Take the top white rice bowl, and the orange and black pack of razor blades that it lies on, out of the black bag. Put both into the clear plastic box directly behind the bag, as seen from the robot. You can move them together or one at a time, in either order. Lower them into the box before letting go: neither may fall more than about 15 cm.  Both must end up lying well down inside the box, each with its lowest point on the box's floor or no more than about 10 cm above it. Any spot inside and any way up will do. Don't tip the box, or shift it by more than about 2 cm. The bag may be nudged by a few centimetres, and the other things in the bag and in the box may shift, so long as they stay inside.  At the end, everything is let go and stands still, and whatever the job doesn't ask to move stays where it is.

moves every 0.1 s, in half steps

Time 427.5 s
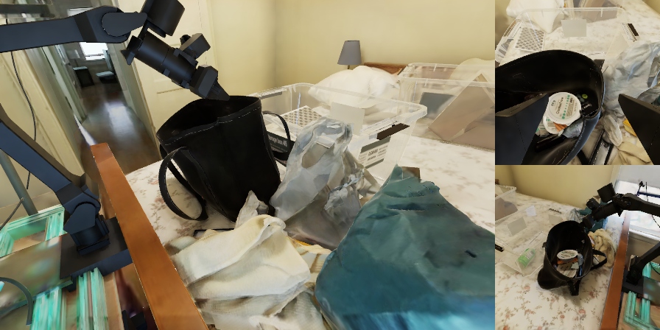C530 R483534402567563539551499414087

R497504511492496498500
R492508521482492497500
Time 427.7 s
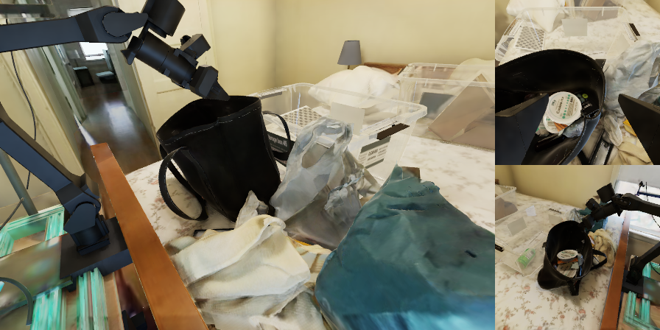C530 R482535403567564538552496415087

R491510527476490496500
R492510526478490495500
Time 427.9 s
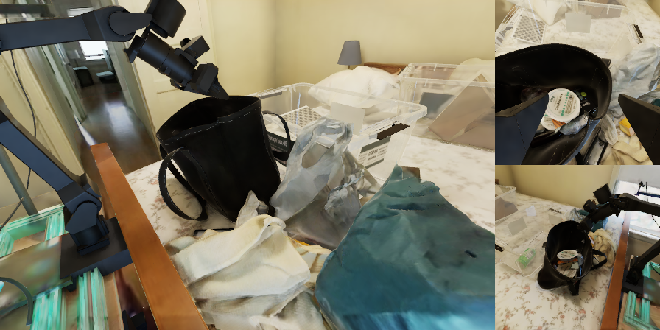C530 R481536406566566535555489417087

R491514524480490494500
R491516524479490497500
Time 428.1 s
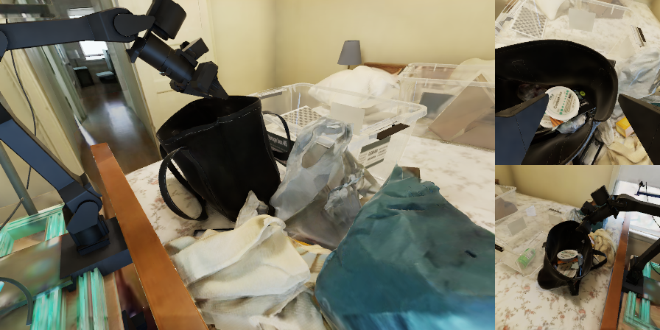C530 R480538408566567533558482420087

R493512516485494498500
R495512515487492498500
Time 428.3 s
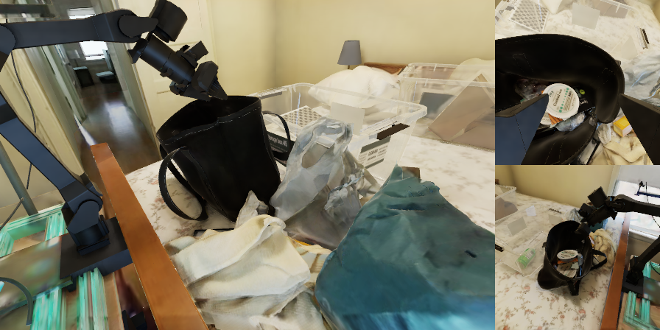C530 R480539410566569531560478423087

R498518515485492498500
R495522519482490497500
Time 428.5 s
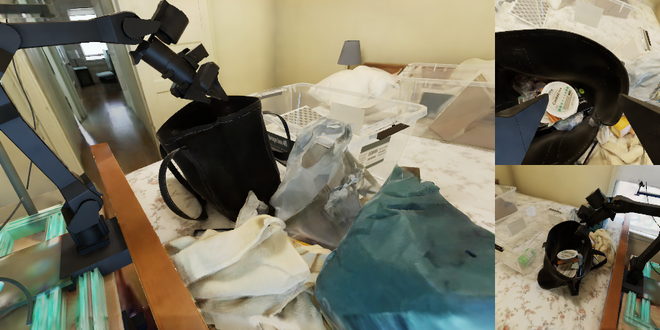C530 R479541412565570529562473426087

R496520517485492498500
R495522515486492500500
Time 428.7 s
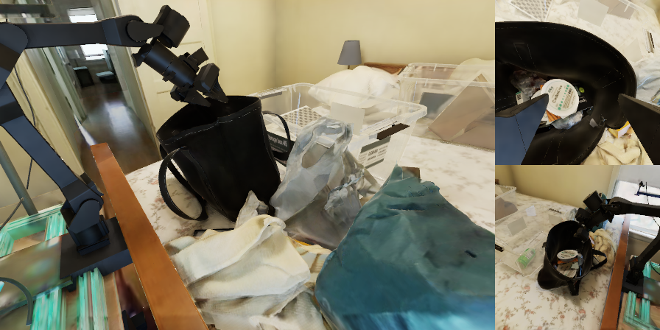C530 R479544413565571527564469430087

R498524515485492498500
R497526514485492498500
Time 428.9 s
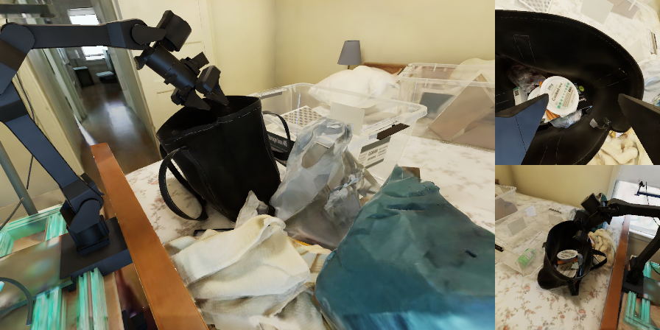C530 R478546415564572525566465433087

R495526515486490500500
R496520512488492500500
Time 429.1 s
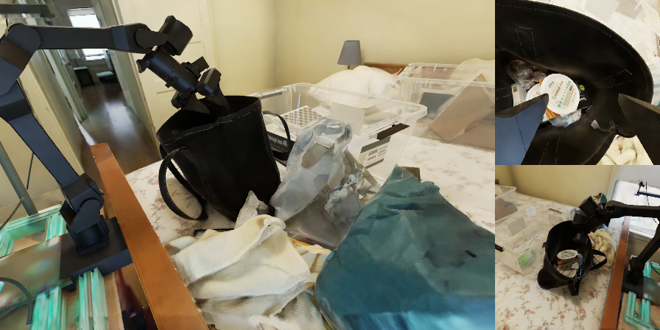C530 R478549416564573524568462437087

R497520511488494500500
R497522511488494500500
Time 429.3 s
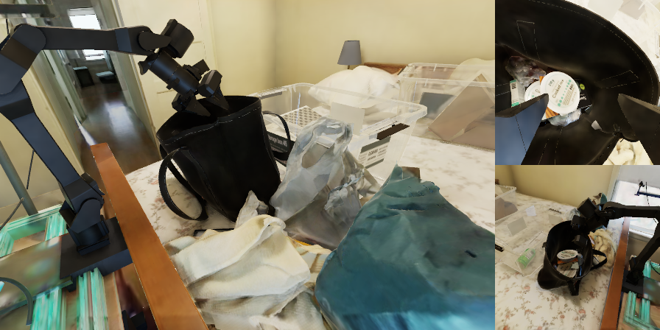C530 R478550416563574523568460439087

R497526514488492500500
R498528513487490501500
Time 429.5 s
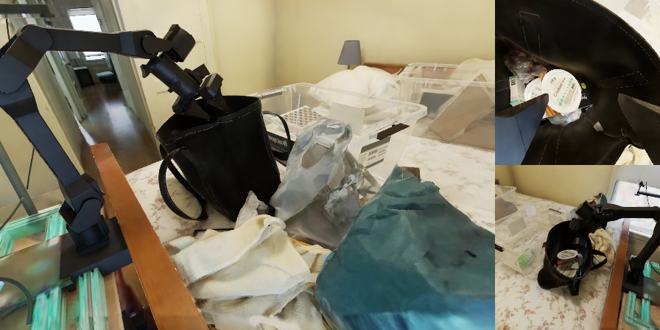C530 R477553418562575521570458442087

R498526513486492500500
R496526509487492498500
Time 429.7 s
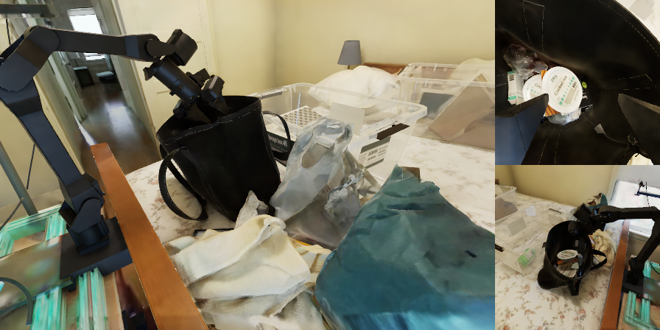C530 R477556419562576519572455448087

R496526509488492500500
R496528512489492502500
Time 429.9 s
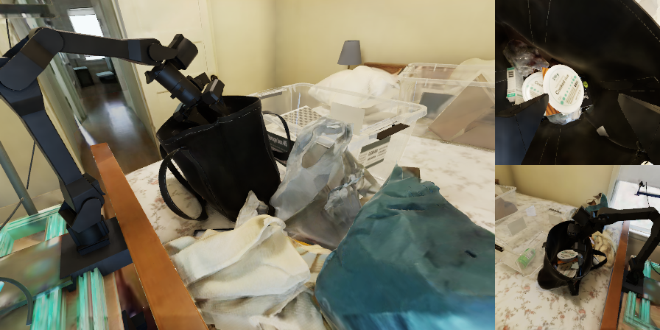C530 R477559420561577518574453451087

R497526511488492500500
R496528509488492500500
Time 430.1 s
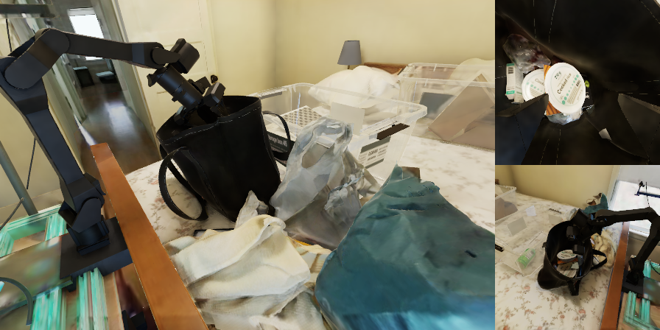C530 R477562421560578517575452455087

R498522508491494501500
R499522506491496501500
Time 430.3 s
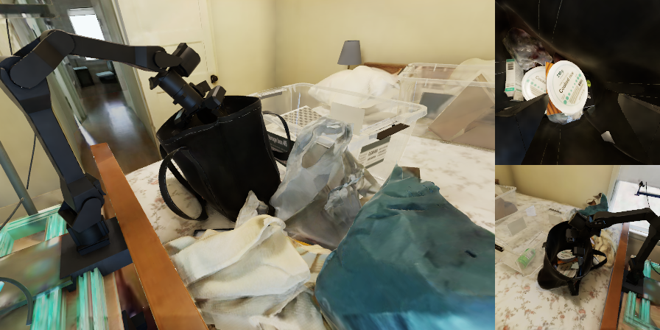C530 R476564421559579515576451458087

R497524507491494501500
R499528506491492501500
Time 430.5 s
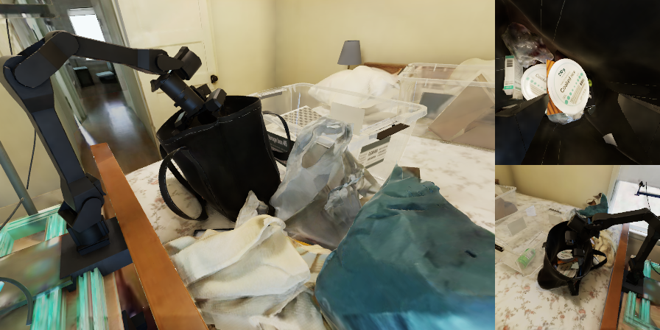C530 R476567422559580514577450461087

R497528507491492501500
R497528507489494502500
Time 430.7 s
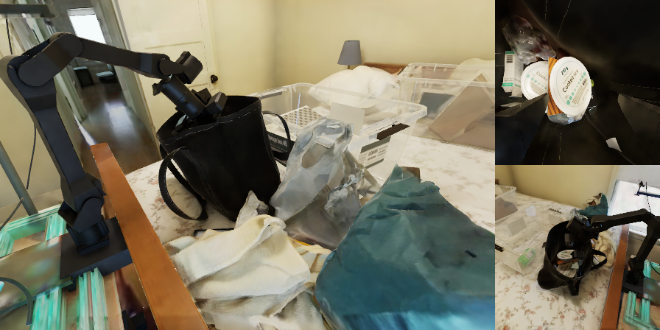C530 R476570422558580513578449465087

R496528505489494502500
R496524505492494503500
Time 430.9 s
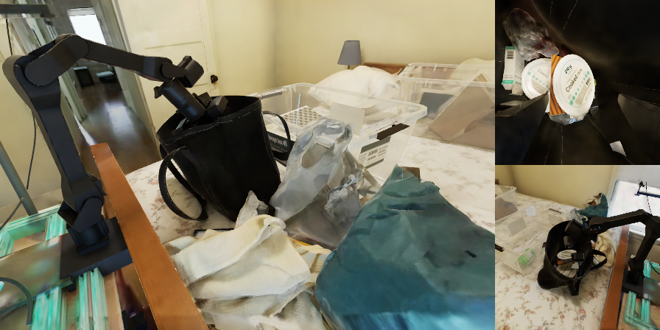C530 R475572422557581511579449467087

R497522502494496501500
R498520504496496500500
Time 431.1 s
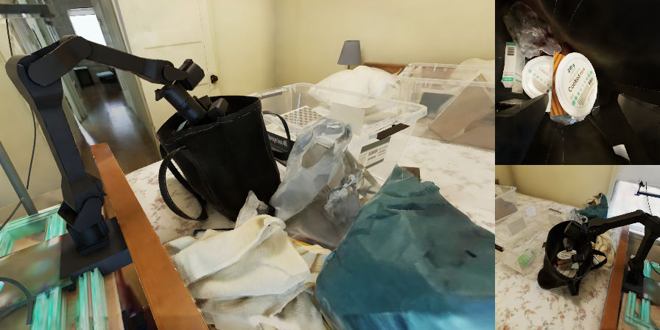C530 R475574422556582511580449470087

R498520504496496500500
R498518501496496500500
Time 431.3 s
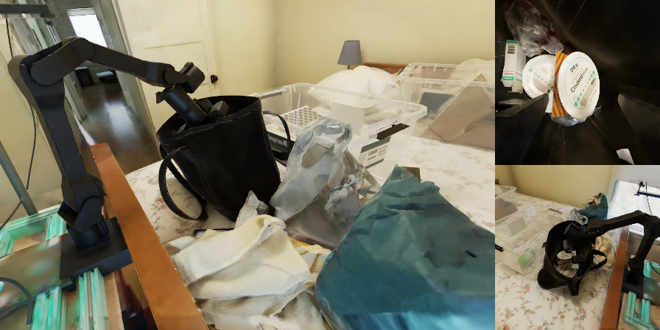C530 R475576423556582510581448471087

R497516499
R498512501497498502500
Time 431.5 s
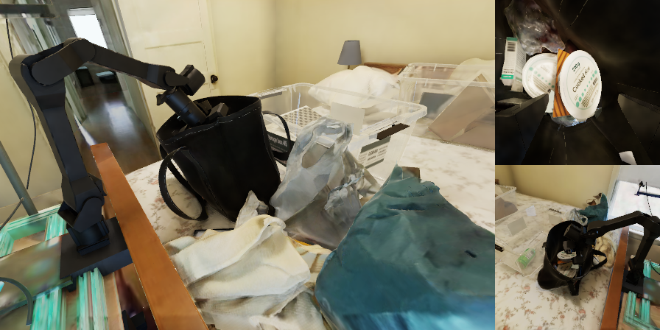C530 R475578423556582510581448473087

R498512501
R498510501496498500500
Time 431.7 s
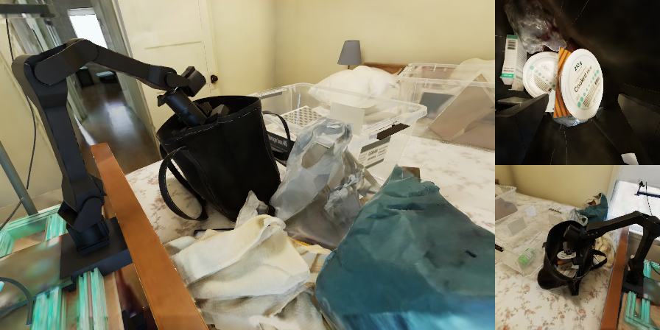C530 R475580423555583509582449473087

R498510501
R498508501497498499500
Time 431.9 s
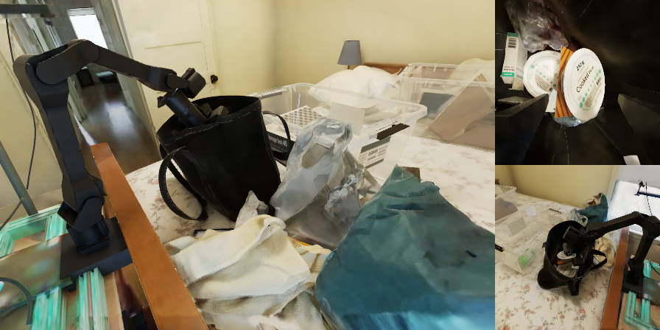C530 R474581423555583508582448475087

R499510503
R499510503498498501500
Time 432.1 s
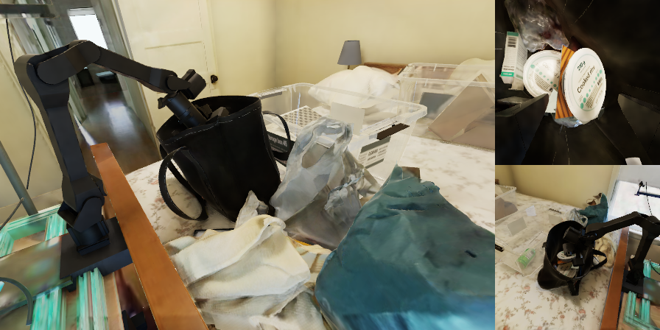C530 R474582423555583508582448475087

R499508503
R498508501498496501500
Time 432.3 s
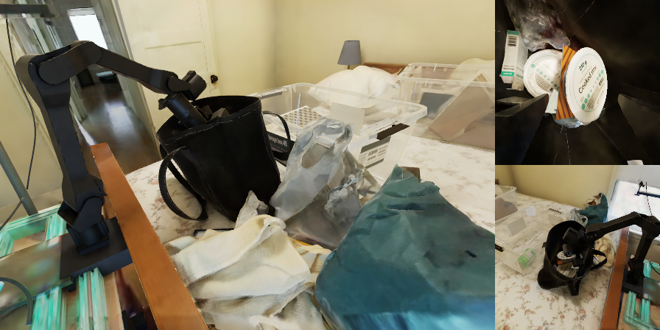C530 R474582423554583508582449476087

R498510501
R498510501497498499500
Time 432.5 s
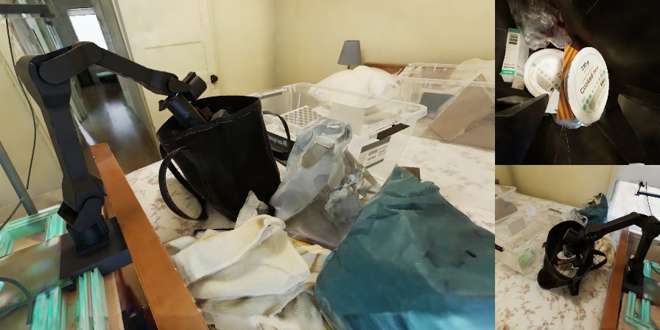C530 R474584423554584508583449478087

R497508499496500500500
R498508501
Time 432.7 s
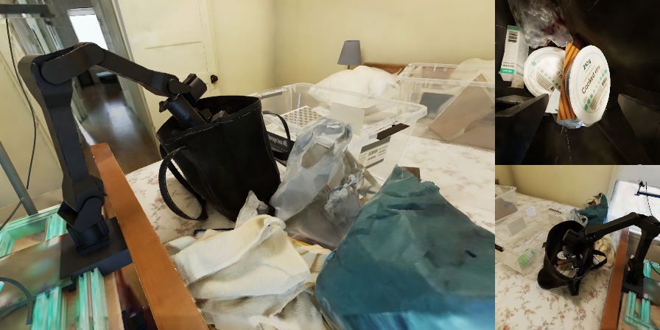C530 R474584423554584507583449478087

R498504504
hold
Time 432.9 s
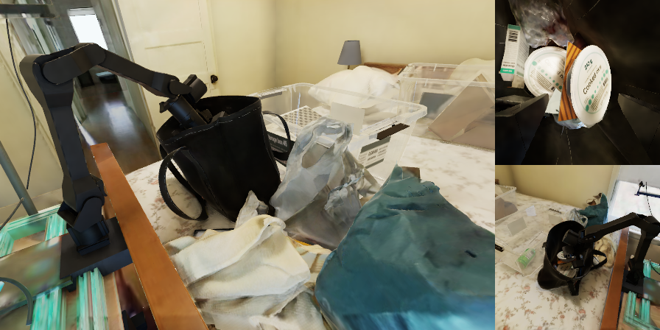C530 R474585423554584507583449479087

hold
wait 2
R508508502501496497500
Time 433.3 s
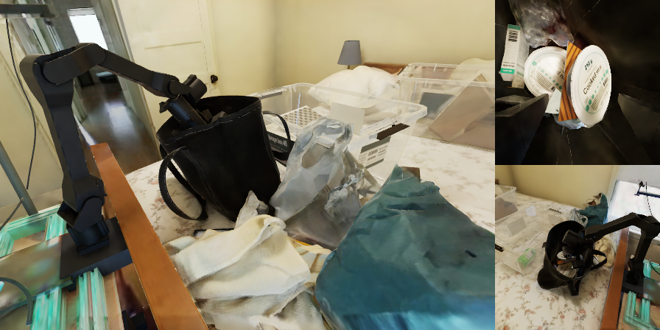C530 R474585423554584507583448479087

R515518505500494496500
R518524506500496496500
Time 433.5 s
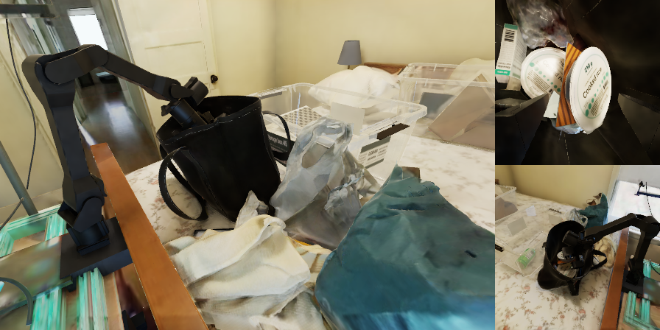C530 R475587423555583508583447480087

R515524505501496497500
R513520506502496496500
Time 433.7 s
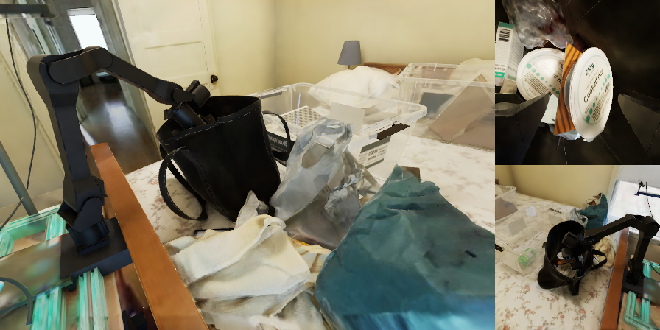C530 R477590424556582509582446481087

R512518504
R511512503501498497500
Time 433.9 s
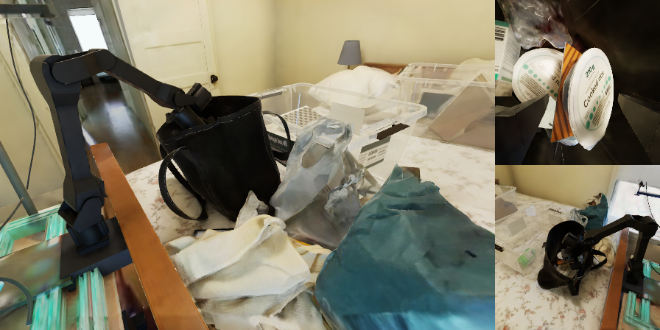C530 R478591424557582510582445481087

R508512502501498497500
R512510504500498496500
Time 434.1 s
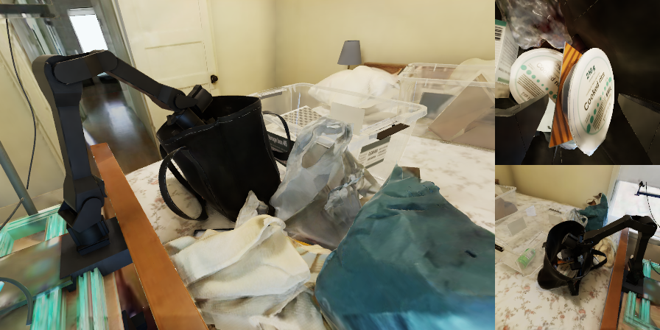C530 R479592424558581510581444482087

R511510503501498497500
R511508503501498497500
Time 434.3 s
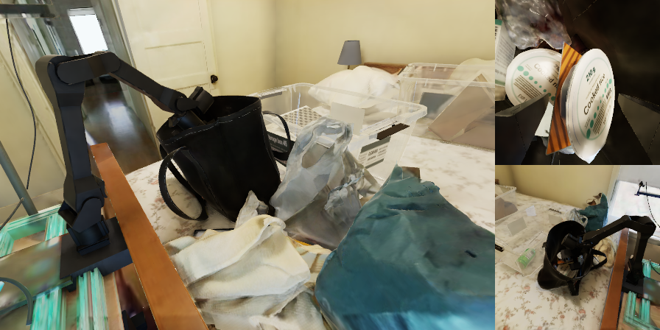C530 R480593424559580511581444482087

R508508502
R507508503
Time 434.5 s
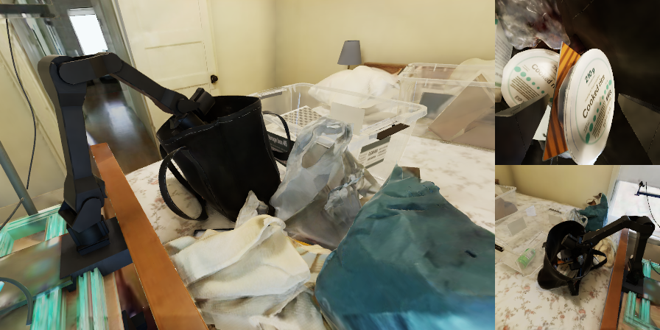C530 R481594425559580511580443482087

R507508503501498497500
R507506503
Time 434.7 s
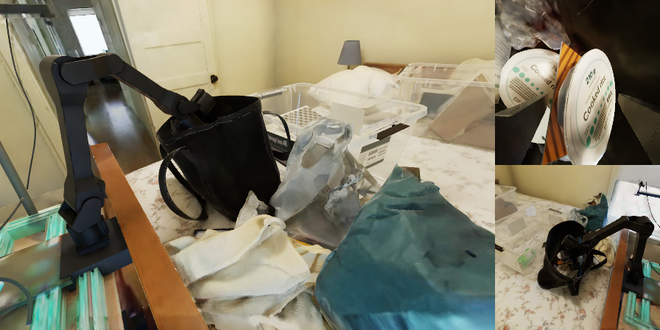C530 R482595425559580511580443482087

R506508501
R506506501
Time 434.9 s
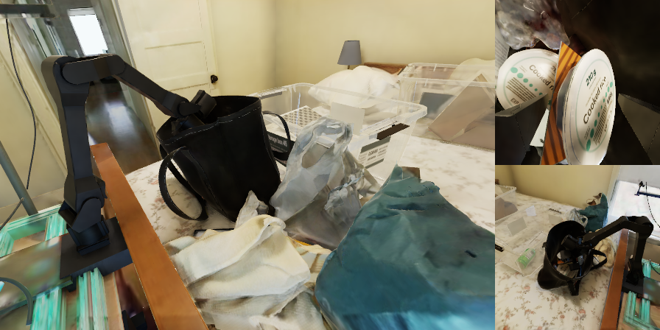C530 R482596425560579512580442483087

R508506502501498497500
R507506503
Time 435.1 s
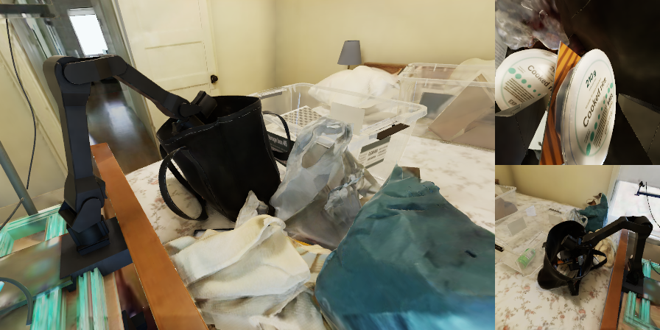C530 R483596425560579512579442483087

R507506503
R506506501
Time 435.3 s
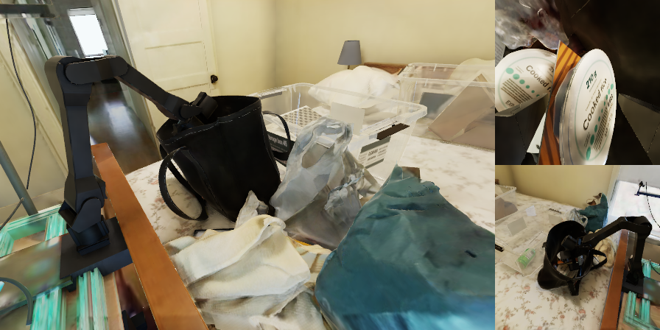C530 R484597425561579512579441483087

R507508503501498497500
R507506503
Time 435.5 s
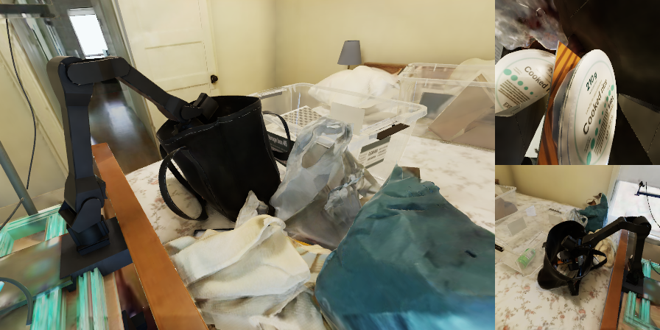C530 R484598425561578513579441483087

R503504501
hold
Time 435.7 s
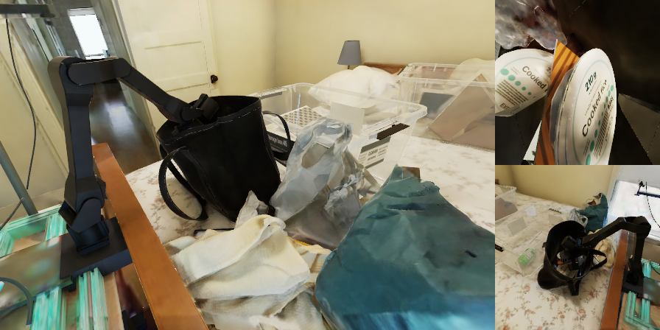C530 R485598425562578513579440484087

hold
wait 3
R501500502500500500492
